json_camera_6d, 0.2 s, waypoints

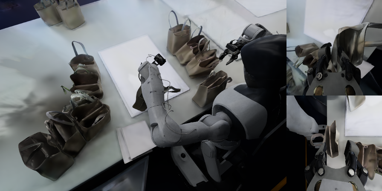R 586 -249 1113, -58 70 42, -47 -71 53, 62. L 48 -145 1017, 8 -12 99, 71 70 2, 20. Camera 1257, 0 -50 -86
{"right": {"position": [0.586, -0.249, 1.113], "rotation": [-0.667, -0.109, -0.737, -0.468, -0.709, 0.527], "gripper": 0.062}, "left": {"position": [0.048, -0.145, 1.017], "rotation": [0.695, -0.705, -0.142, 0.715, 0.699, 0.022], "gripper": 0.020}}

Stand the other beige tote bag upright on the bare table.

{"right": {"position": [0.586, -0.249, 1.114], "rotation": [-0.667, -0.108, -0.738, -0.470, -0.707, 0.528], "gripper": 0.062}, "left": {"position": [0.106, -0.139, 1.020], "rotation": [0.577, -0.811, -0.102, 0.812, 0.583, -0.040], "gripper": 0.000}}
